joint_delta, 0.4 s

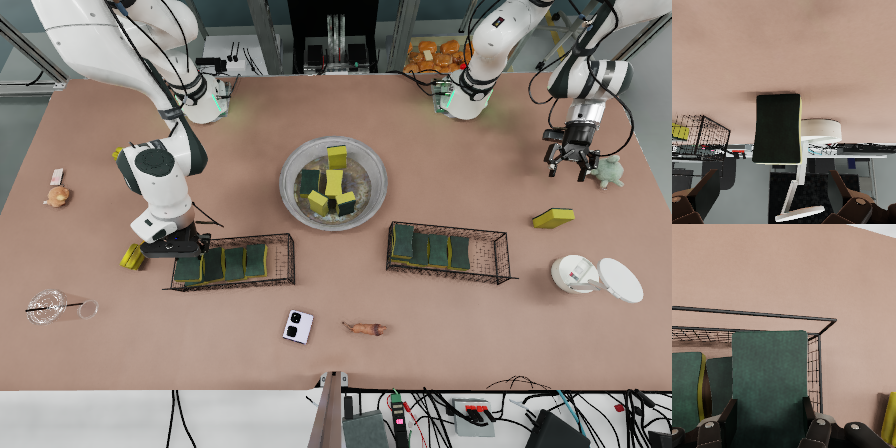R joints 21 19 -9 -120 -32 154 33, 640 -417 133, 36 -21 -91, 8 -96 26, 55. L joints 40 7 13 -157 -105 120 -20, 388 760 113, 88 -19 -44, 20 98 -1, 88. Camera 829 25 931, -34 -1 -94, 0 100 -1

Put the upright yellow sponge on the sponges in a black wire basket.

R499503500502501500499460 L505506499498480488521499
